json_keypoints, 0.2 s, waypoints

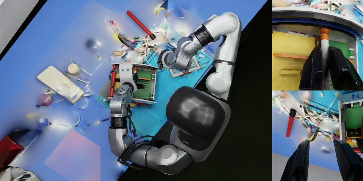R 225 -162 162, 40 -14 -91, -16 96 -22, 31. L 281 -66 86, 16 -67 -72, -83 -49 27, 10. Camera 130 154 1206, 10 -15 -98, -84 -55 0
{"right": {"points": [176.7, -144.8, 270.3, 228.6, -186.7, 167.3, 220.5, -137.4, 155.9]}, "left": {"points": [262.3, 14.4, 172.9, 269.2, -73.6, 90.3, 293.8, -59.3, 82.3]}}

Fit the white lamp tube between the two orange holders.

{"right": {"points": [176.7, -144.7, 270.4, 228.8, -186.7, 167.5, 220.7, -137.1, 156.1]}, "left": {"points": [259.6, 20.4, 160.8, 274.4, -72.4, 85.5, 291.3, -63.2, 80.2]}}
